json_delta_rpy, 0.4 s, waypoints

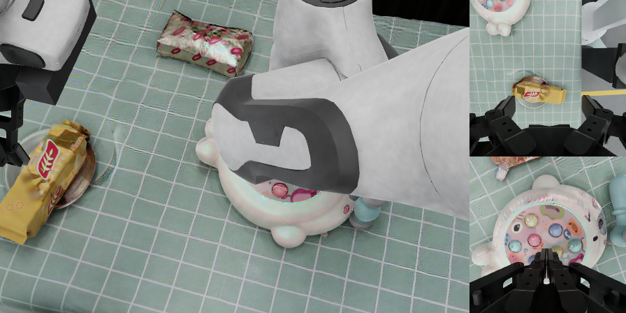R 478 -1 111, 2 1 -100, -42 -91 -2, 1. L 326 251 317, -1 0 -100, -100 -1 1, 85. Camera 95 -20 842, 42 11 -90, 26 -97 0

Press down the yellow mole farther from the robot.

{"right": {"position": {"x": 45.9, "y": 7.7, "z": -24.9}, "rotation": {"roll": -0.7, "pitch": 1.6, "yaw": 0.3}, "grip": 0.00}}
